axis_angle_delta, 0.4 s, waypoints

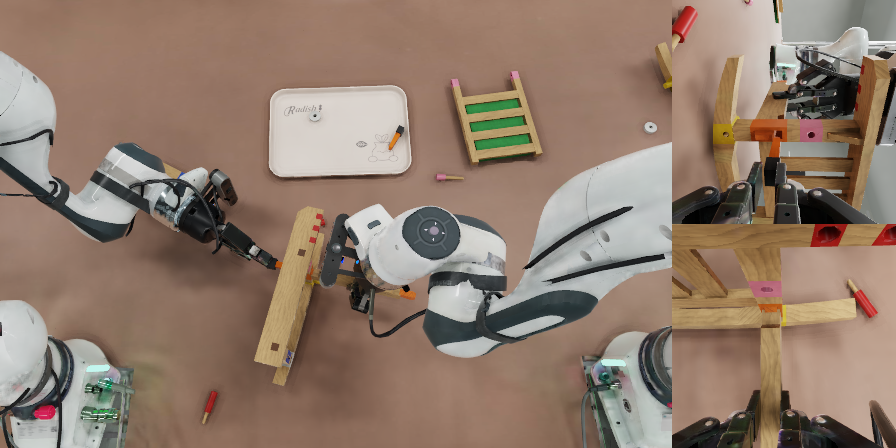R 158 -11 80, 7 25 -96, 97 -24 1, 16. L 204 162 85, -53 -85 -5, -3 -4 100, 12. Camera -82 7 1034, 35 2 -94, -1 -100 -2

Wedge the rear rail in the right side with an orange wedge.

right rotation: -0.06 -0.50 0.86 0.1; gripper: 0.0
left position: 0.3 -0.6 0.2; rotation: 0.81 0.44 -0.38 2.7; gripper: 0.0
